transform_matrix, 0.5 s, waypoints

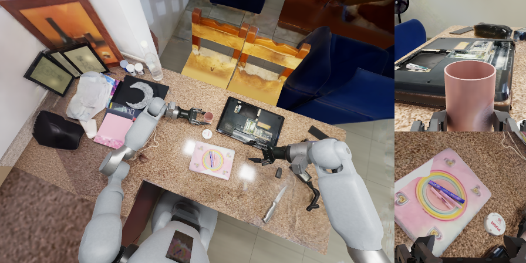R 486 -137 182, -13 67 -73, 60 64 48, 77. L 612 79 40, 23 -93 -27, -97 -24 0, 48. Camera 322 36 916, 22 9 -97, 37 -93 0
right matrix: -0.787 0.604 -0.128 0.486 0.381 0.638 0.669 -0.137 0.485 0.478 -0.732 0.182; gripper: 0.077
left matrix: 0.062 -0.971 0.231 0.612 -0.262 -0.240 -0.935 0.079 0.963 -0.003 -0.270 0.040; gripper: 0.048

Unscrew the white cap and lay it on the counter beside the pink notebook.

right matrix: -0.787 0.603 -0.127 0.486 0.380 0.637 0.670 -0.137 0.485 0.479 -0.731 0.182; gripper: 0.078
left matrix: 0.063 -0.971 0.231 0.612 -0.263 -0.240 -0.935 0.080 0.963 -0.002 -0.270 0.039; gripper: 0.078
